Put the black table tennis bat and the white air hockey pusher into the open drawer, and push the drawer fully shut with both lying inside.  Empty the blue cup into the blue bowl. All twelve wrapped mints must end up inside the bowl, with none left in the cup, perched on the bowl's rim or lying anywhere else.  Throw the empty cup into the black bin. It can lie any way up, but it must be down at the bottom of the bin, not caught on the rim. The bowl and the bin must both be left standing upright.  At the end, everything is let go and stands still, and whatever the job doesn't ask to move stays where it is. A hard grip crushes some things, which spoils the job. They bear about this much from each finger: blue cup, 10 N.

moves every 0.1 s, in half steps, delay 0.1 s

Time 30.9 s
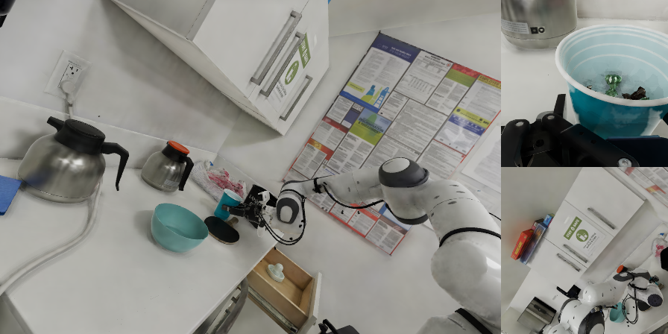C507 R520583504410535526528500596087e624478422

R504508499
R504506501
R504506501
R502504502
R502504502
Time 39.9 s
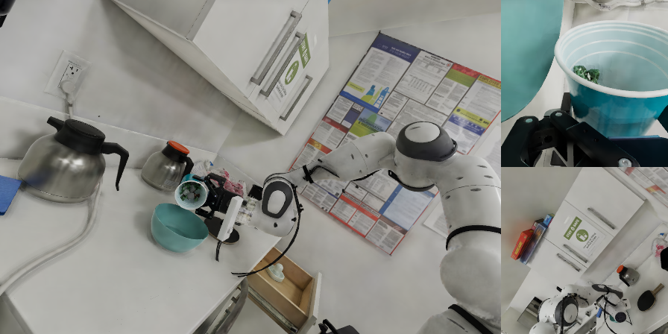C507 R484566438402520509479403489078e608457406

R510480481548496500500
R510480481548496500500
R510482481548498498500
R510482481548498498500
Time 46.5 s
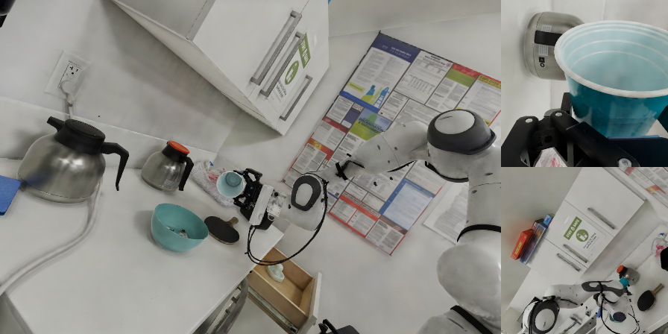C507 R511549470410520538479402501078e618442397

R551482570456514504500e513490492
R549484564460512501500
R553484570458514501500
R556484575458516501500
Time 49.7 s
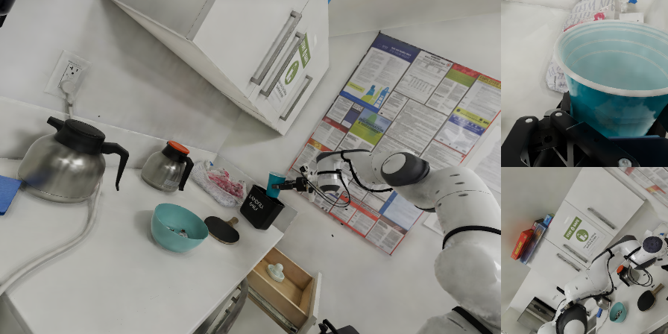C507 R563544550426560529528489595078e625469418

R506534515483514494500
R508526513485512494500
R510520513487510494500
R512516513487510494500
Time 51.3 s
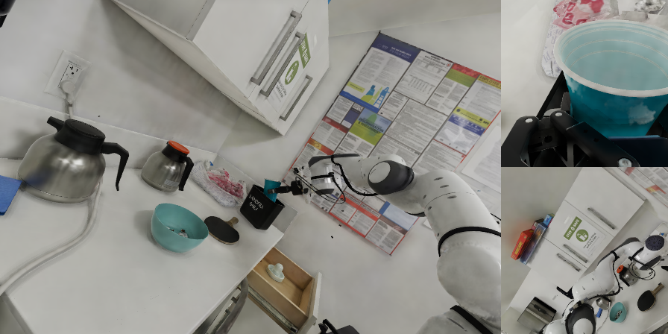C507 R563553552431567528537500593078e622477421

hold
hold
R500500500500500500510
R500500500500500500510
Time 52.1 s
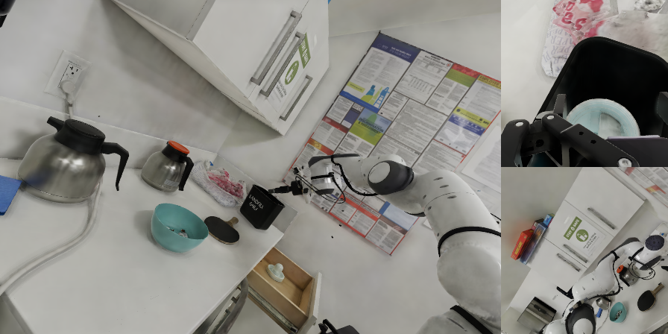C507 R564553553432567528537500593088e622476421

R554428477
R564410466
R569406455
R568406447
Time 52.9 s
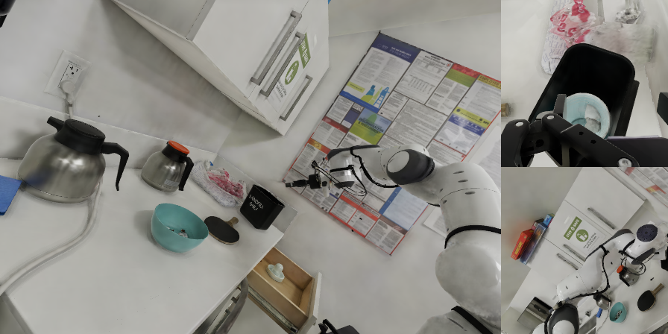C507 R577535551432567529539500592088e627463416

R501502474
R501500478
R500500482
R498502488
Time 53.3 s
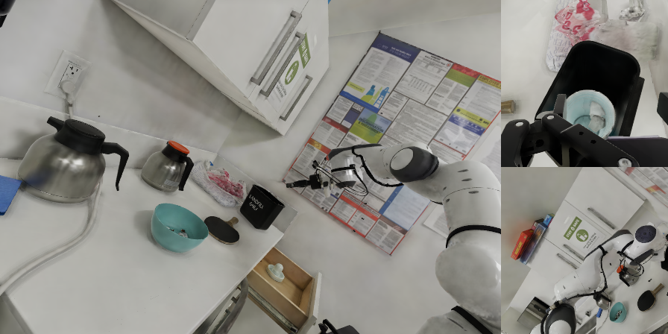C507 R577535548432568528538500593088e627461414

R499502494
hold
R501502506
R501500508
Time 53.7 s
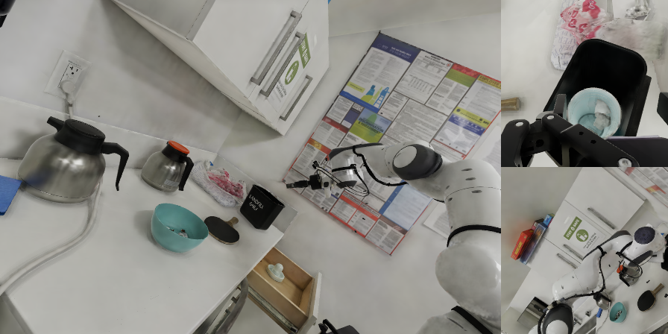C507 R577535546432568527537500593088e627459413

R501500510
R501500510
R499500508
R499500508
R497500508
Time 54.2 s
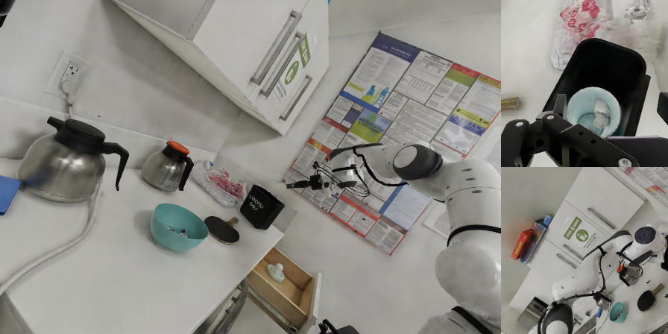C507 R578535546432568527537500593088e627459413

R499500508
R499500506
R499502506
R499502506
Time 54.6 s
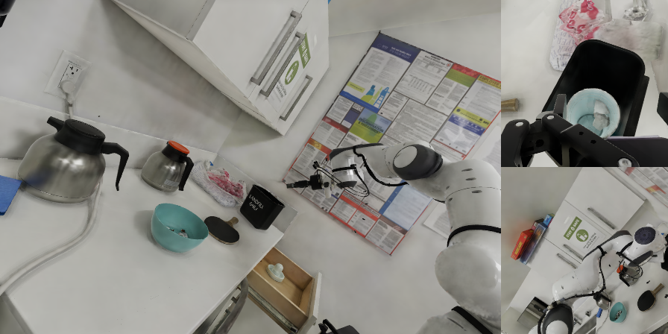C507 R578535546431567527537500593088e627459413

R499502504
R499502504
R499502504
hold
hold
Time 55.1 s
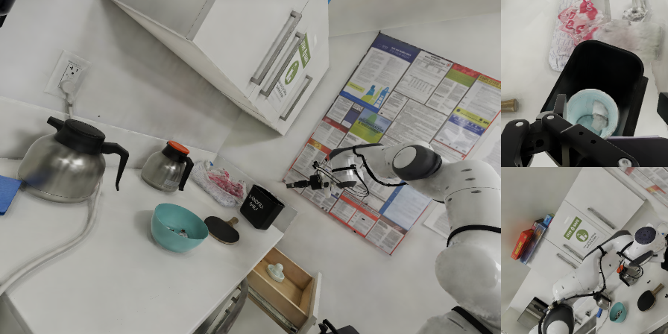C507 R577535547431567528537500593088e627459414

hold
hold
hold
hold
R490510485503486492468
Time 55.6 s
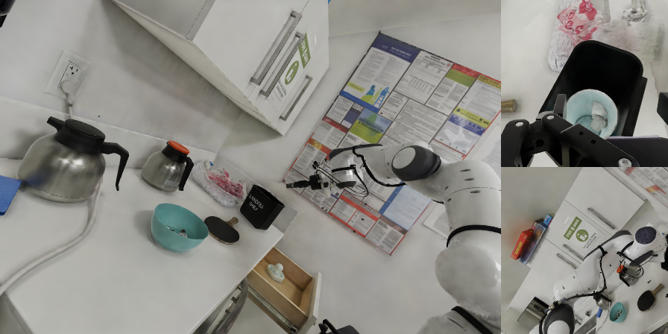C507 R577535547431567528537500593088e627460414

R478520471506472485468
R468532458509458479471
R465538450509452473481
R467540448510450470491
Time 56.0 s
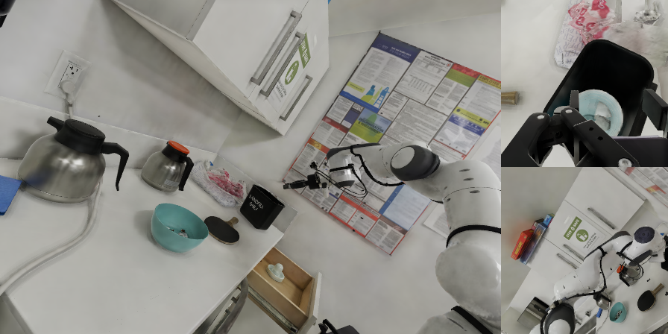C507 R574537544432570523526494596060e626460414

R471540449510450470500
R475538449510448470500
R477538448510448468500
R479538448510448468500
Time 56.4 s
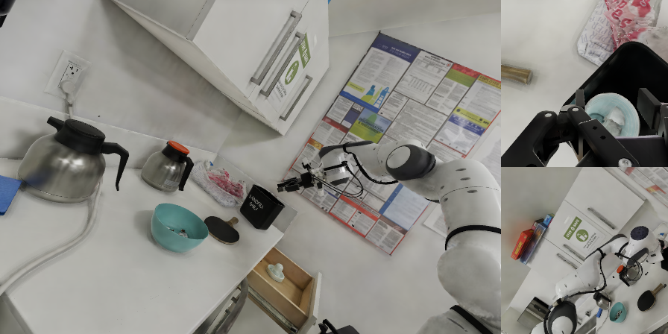C507 R567542538437577512502485599056e623462414

R479540448510450468500
R479540448510450468500
R481540450510450468500
R483540450510448468500
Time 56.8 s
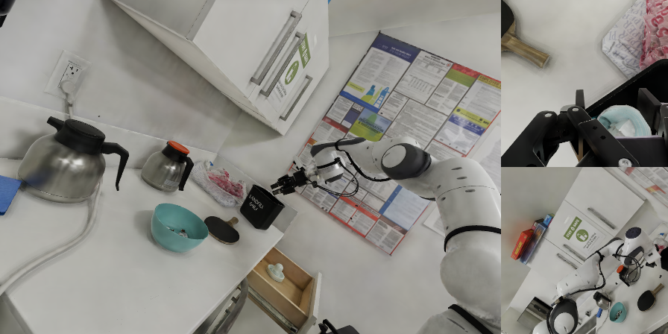C507 R561547531446584504476480595056e618463414

R485540449510448466500
R485542449510450466500
R485542447510450466500
R483544446510450466500
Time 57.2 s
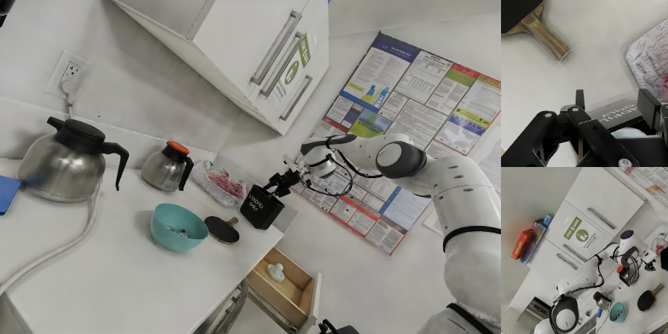C507 R555553524457590498451478585056e613464413

R485546445510450466500
R485548443510450466500
R486552441510450466500
R486556439510450466500
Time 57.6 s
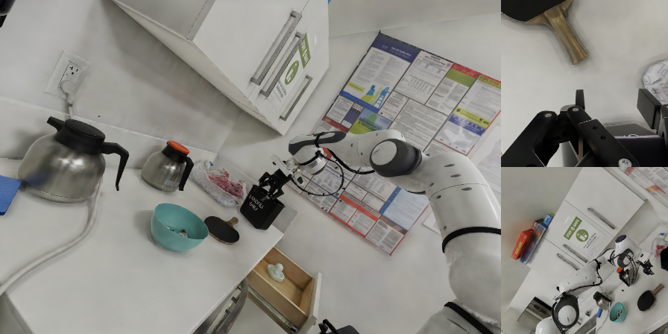C507 R549560517470595495430481569056e607465411

R486558441512450466500
R485560443514452468500
R487556449514458470500e469492478
R495548458513464474500e475492481
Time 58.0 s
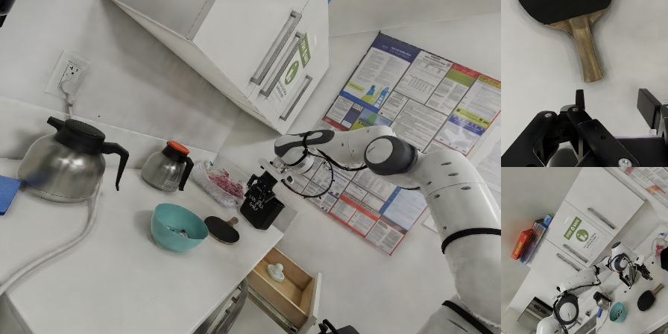C507 R542568508484599494414489549056e601466408

R500540466510472481500
R505532473508476485500
R507526477506480485500
R510522481506484487500
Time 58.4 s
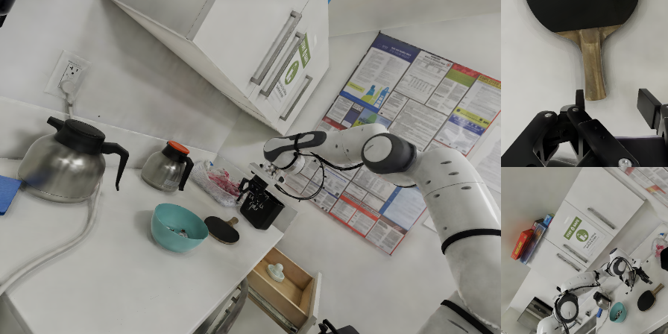C507 R538574503492600497407494537056e597467406

R508518483505486489500
R510516487505488489500
R513514488505488489500
R513514488505488489500
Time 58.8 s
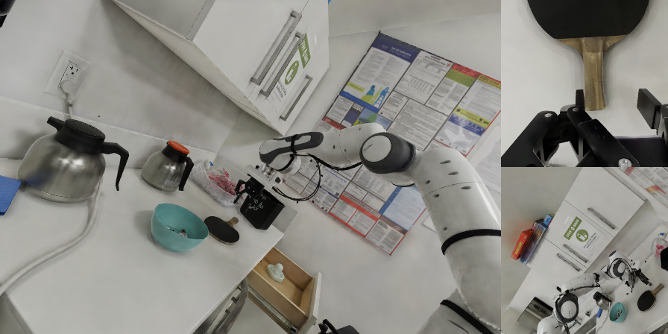C507 R537577501495600498405496532056e595467405

R511514489505488489500
R513512490505490491500
R515508494505492491500
R520504497505494493500
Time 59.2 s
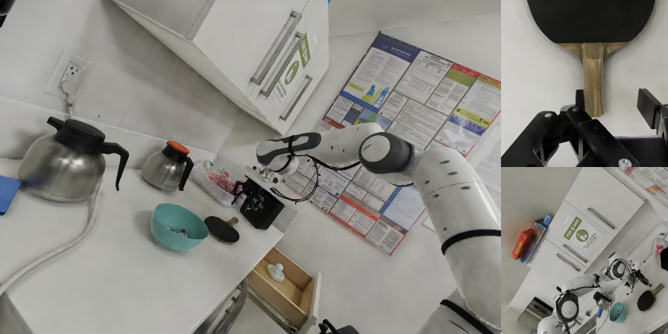C507 R535579499497600498404498528056e594467405

R520502499503496494500
R522500499503496494500
R522500499503496494500
R520498499503498494500
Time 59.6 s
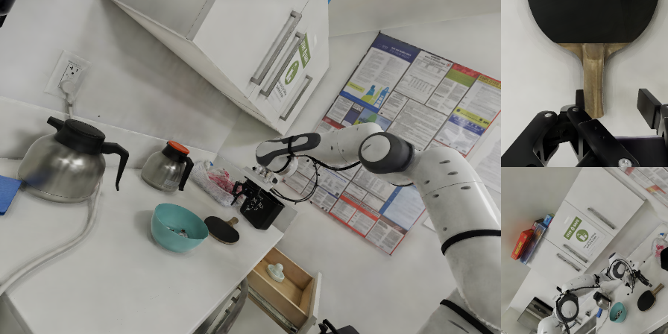C507 R536580499498600499404499527056e594467405

R514496498
R508492497
R503492496
R501492496
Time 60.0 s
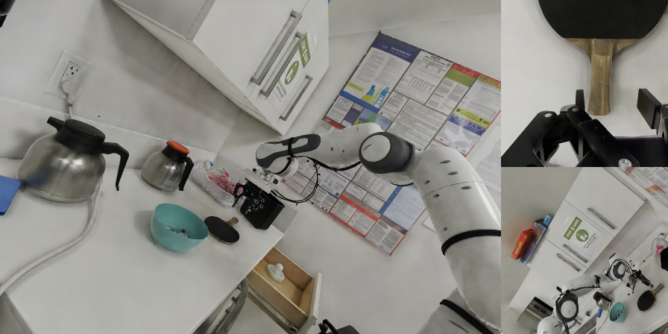C507 R538580500500600500403500526056e594467404

R499496496
hold
hold
hold
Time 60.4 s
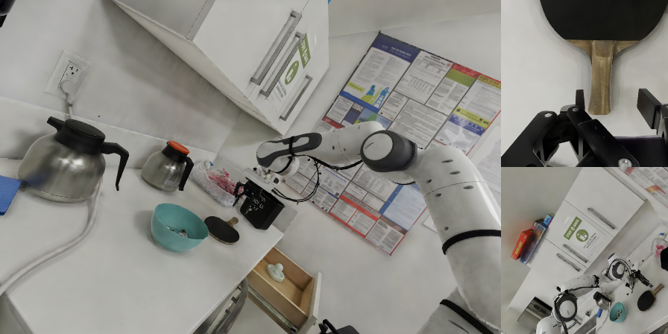C507 R538579499500600500403500526056e594466404

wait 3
R500528502
R500550502
R501556504
R499564504
R495560507
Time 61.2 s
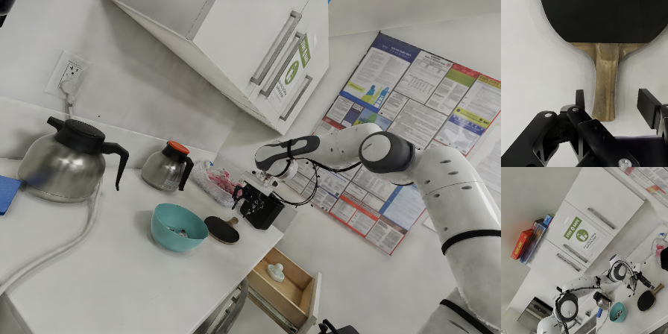C507 R539584498501600500403501526056e593467404

R493554507
R493546507
R491532509
R489528509
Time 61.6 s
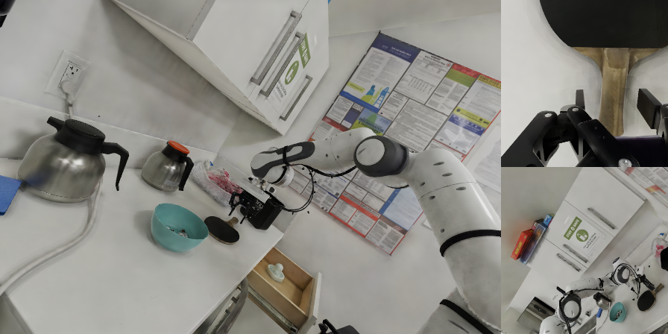C507 R540590498502600500403502526056e593471405

R487524510
R487526510
R487528510
R485528512
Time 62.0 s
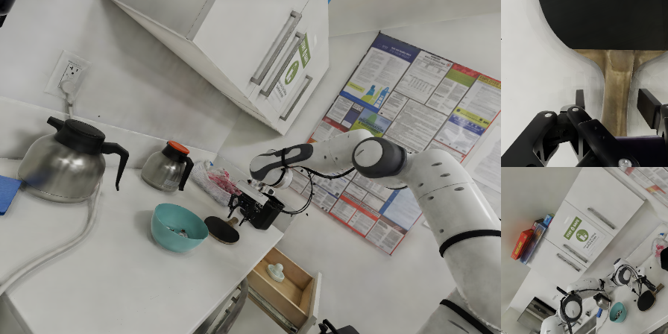C507 R540593498502600501403502526056e592472406

R485528512
R485522512
R485518510
R485514510
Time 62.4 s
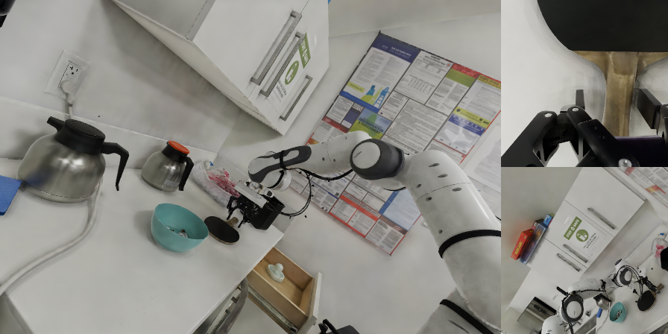C507 R540595498502600501403502525056e592473406

R485510510
R485510510
R485510510
R487510508
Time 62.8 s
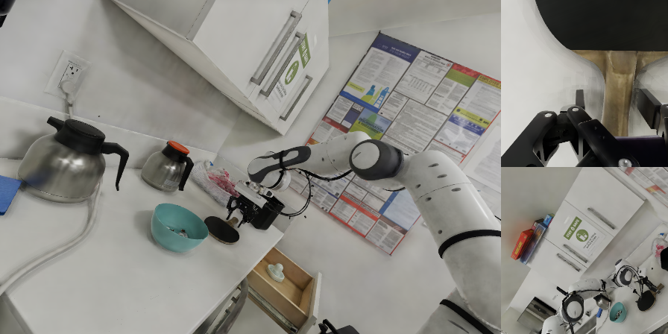C507 R540595498502600501403502526056e592474406

R491510505
R496506502
hold
hold
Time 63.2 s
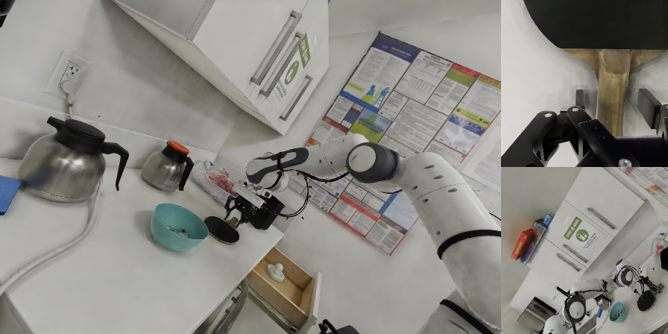C507 R538597499501600501403501526056e591476407

R499496496
R499496494
R501496494
R503498494
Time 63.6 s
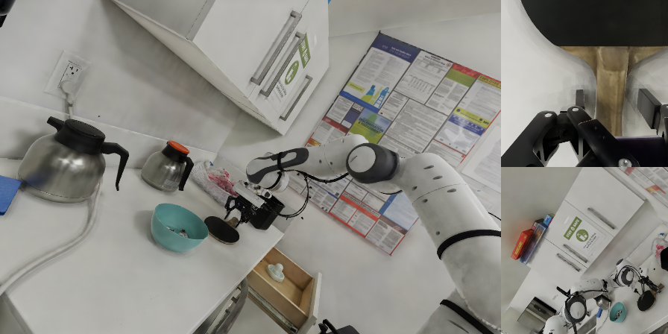C507 R538597500500600501404500527056e592476408

R503498496
R503498496
R503496496
R502496498
R502496498
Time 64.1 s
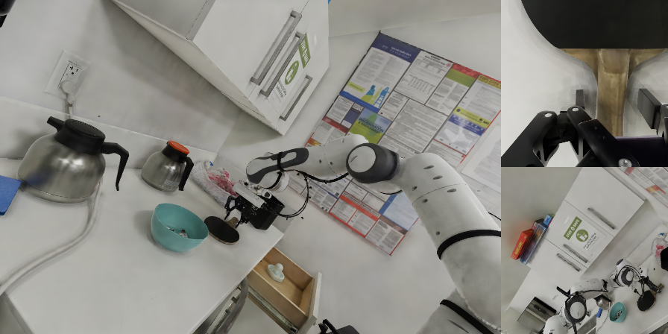C507 R538597499500600500404500527056e592476408

R502496498
R502496498
R502496498
R502496498
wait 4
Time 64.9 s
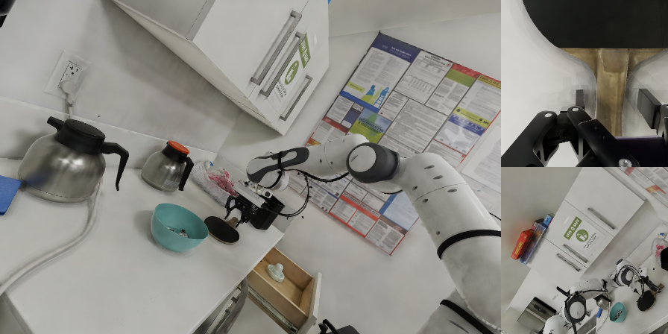C507 R538596499500600500404500526056e592476408

hold
R502502498500500500460
R502500500500500500460
R500500500500500500460
R500500500500500500460
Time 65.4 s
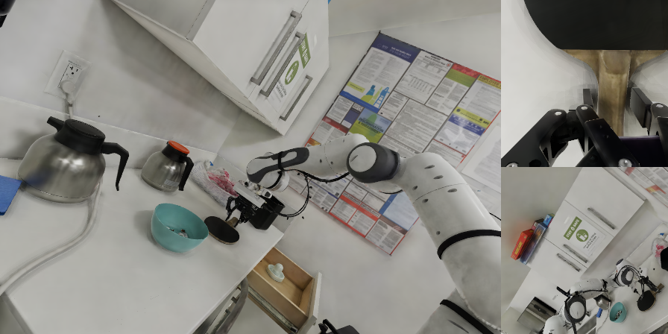C507 R538597499500600500403500526038e592476407

R500500502500500500467
R500500502500500500468
R500500502500500500468
hold
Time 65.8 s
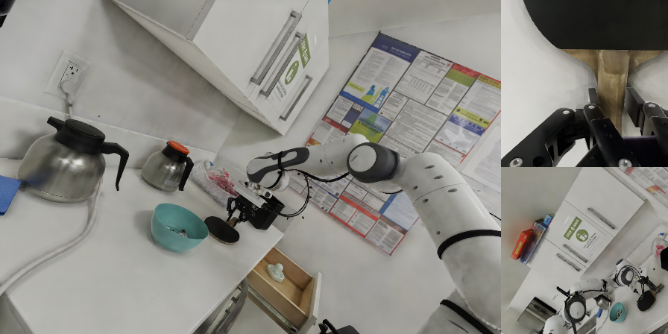C507 R538597499500600500403500526032e592475407

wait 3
R517456504
R533412506
R559404506500504500490
R579412504498506500490
R591434498498508502490
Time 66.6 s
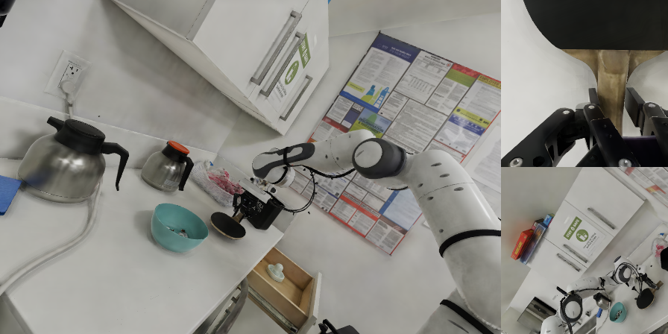C507 R543588502501600501404501527032e594471406

R570464493498506502490
R570484493498506502490
R570494499500508502490
R581498506502510502490
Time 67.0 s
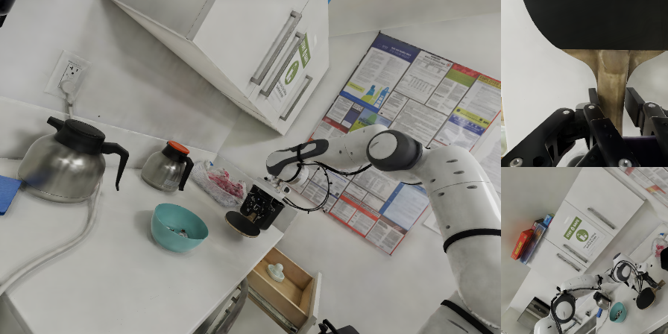C507 R555582502501600499405502531032e599463405

R564498510502508504490
R568496511504508503490
R570494513504508503490
R579494516504510503490
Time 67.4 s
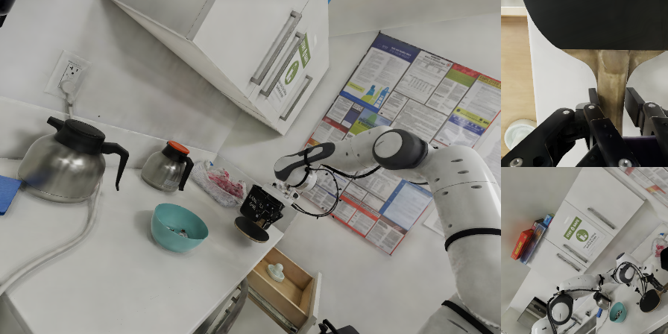C507 R567582503502600498406503535032e603460406

R560494514504508503490
R565494516506508503490
R567496516506510503490
R577496516506512503490
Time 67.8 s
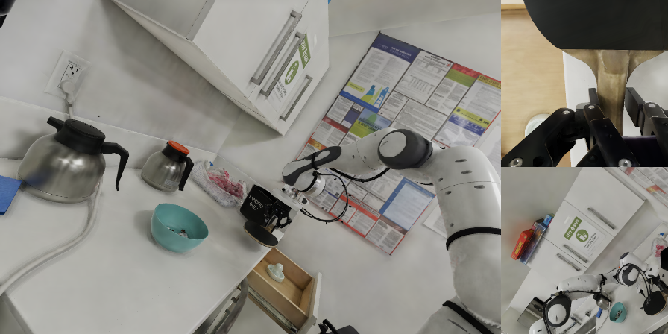C507 R579582504502600497408503540032e607457406

R560496514506510503490
R565496518506510503490
R567496520506510503490
R577496520506512503490
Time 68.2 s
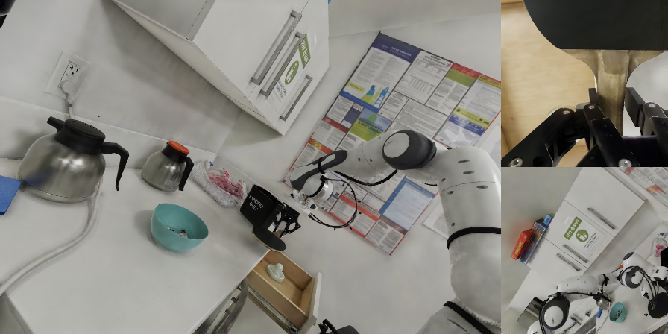C507 R591583505502600498411503546032e611456407

R561496518506510503490
R563496520506510503490
R567496522506510503490
R575498523506512503490
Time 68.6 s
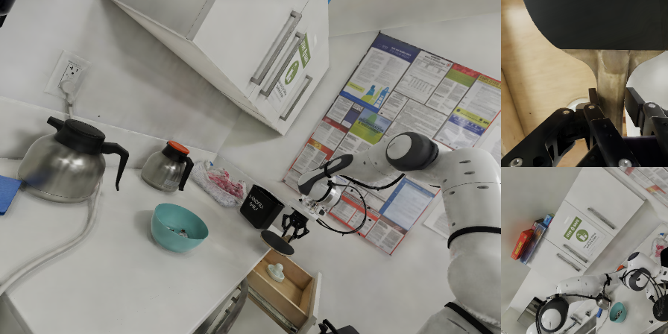C507 R603583506502600497414503551032e615455407

R561498520506510503490
R565498522506512501490
R568498524506512501490
R576500525506514501490
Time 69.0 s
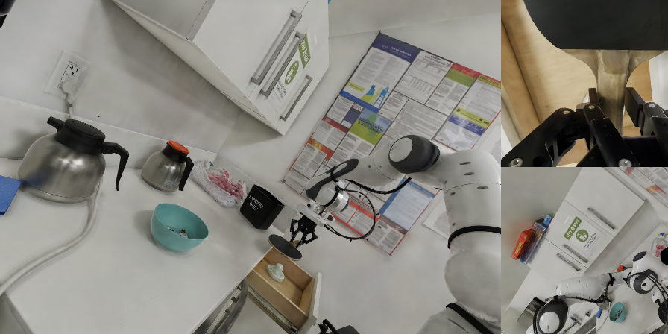C507 R614583508501600497418502557032e618455409

R559500523506510501490
R559518523506510501490
R560536525506510501490
R564552528506512501490
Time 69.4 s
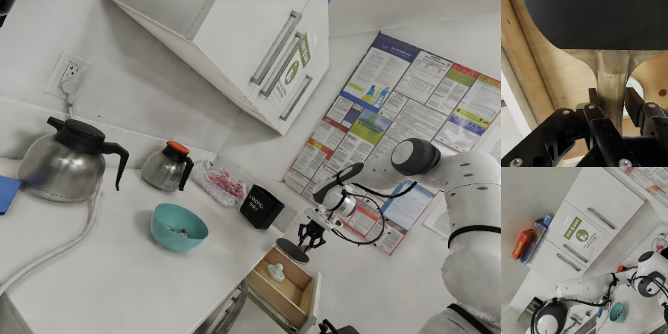C507 R625583509501600497422502562032e622455410

R550548528506508499490
R534564528508504499490
R516580532508502499490
R506596533508502499490
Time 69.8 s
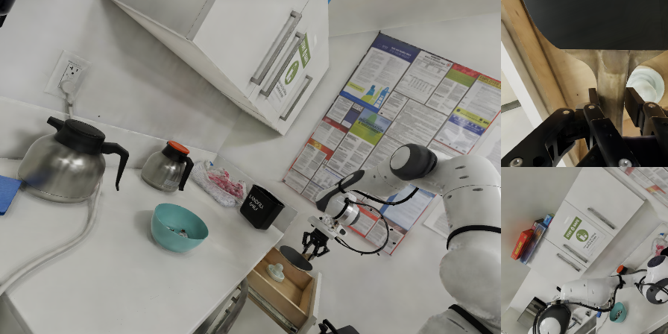C507 R634590508500600497425502566032e625458412

R502582534506500499490
R498588534506500501490
R495590537506498501490
R493600537508498503490
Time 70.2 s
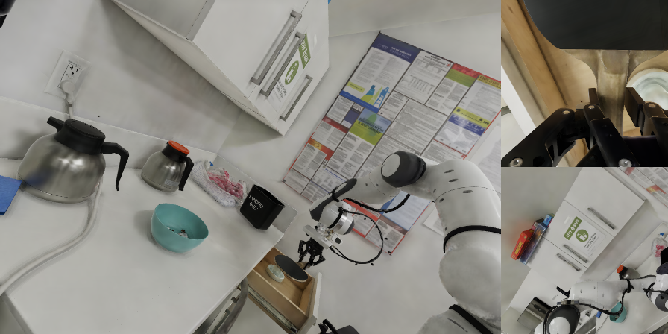C507 R635601508501600497425503567032e624465416

R492584535508498503490
R492590535508500503490
R492592535506500501490
R492598535506500501490
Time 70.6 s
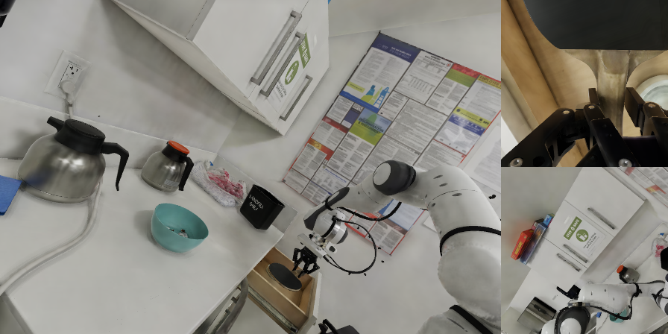C507 R635613508501600497425503567032e624473420

R492586533508498503490
R492582533508500503490
R492572533508500503490
R490562534506500503490
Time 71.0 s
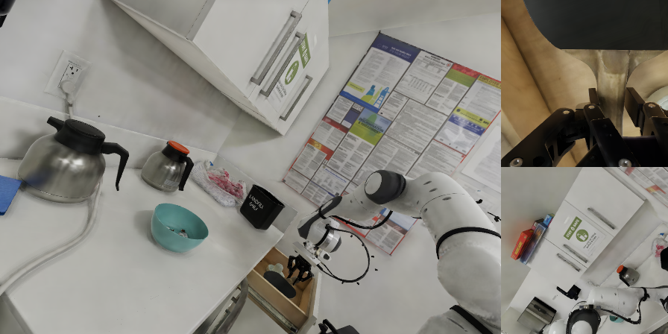C507 R636624508502600497425503566032e625481423

R490556532506500503490
R490550530506500503490
R490544530506500503490
R489540528508500503490
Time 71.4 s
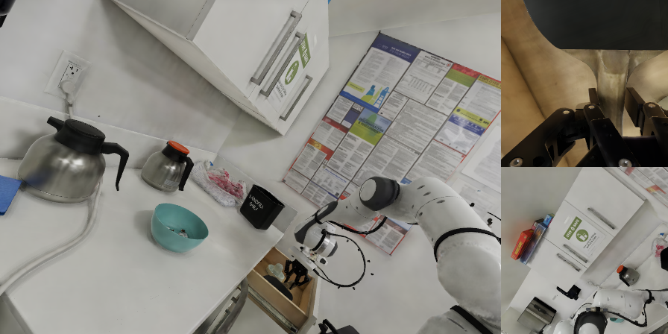C507 R636630509502600497425504566032e625486424

R489536528508500503490
R489536526506500503490
R489536524506500503490
R491530523506502503490
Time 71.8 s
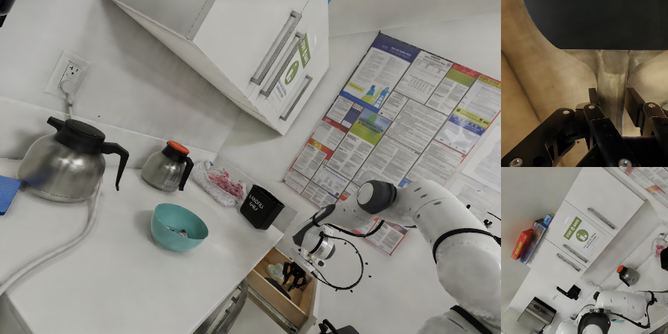C507 R636633509502600497425504566032e625490425

R491526523507502505490
R491520523507502505490
R491516523506502503490
R491514521506500503490
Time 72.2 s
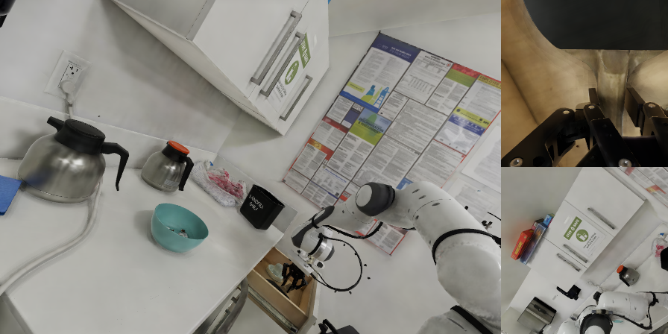C507 R636635510502600497425503566032e625491425

R489514522506500503490
R490514517506500503490
R496512513
R501508506
